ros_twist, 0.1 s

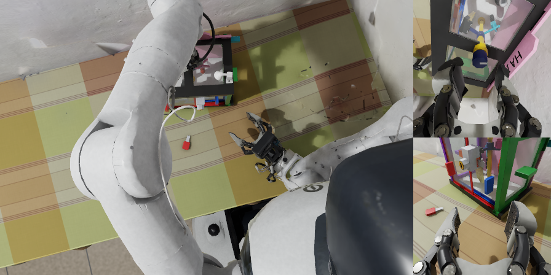R 315 55 92, 82 57 -3, 57 -82 0, 70. L 495 157 256, 0 0 -100, 99 17 0, 43. Camera 209 171 1185, 8 -1 -100, -25 -97 -1

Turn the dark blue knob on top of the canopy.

right_twist: {linear: {x: 0.000, y: 0.000, z: 0.000}, angular: {x: 0.00, y: 0.00, z: 0.00}}
right_gripper: {position: 0.070}
left_twist: {linear: {x: 0.005, y: -0.003, z: -0.042}, angular: {x: 0.01, y: -0.02, z: -0.01}}
left_gripper: {position: 0.044}
